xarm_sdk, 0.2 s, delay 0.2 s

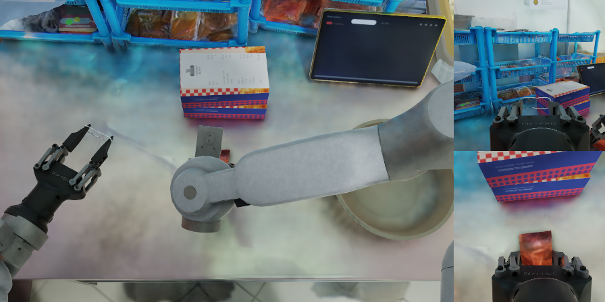R 443 10 11, 42 -5 -91, -12 -99 0, 57. L 446 212 174, 87 -47 -17, -47 -88 0, 46. Camera 157 -1 872, 35 -2 -94, -1 -100 2
right.set_servo_cartesian([442.8, 10.2, 10.6, -179.8, -24.9, -7.0])
right.set_gripper_position(476)
left.set_servo_cartesian([446.0, 211.8, 174.4, -179.0, -80.1, -29.2])
left.set_gripper_position(383)

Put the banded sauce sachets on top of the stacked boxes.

right.set_servo_cartesian([441.7, 8.3, 33.3, -179.9, -24.9, -7.0])
right.set_gripper_position(371)
left.set_gripper_position(389)
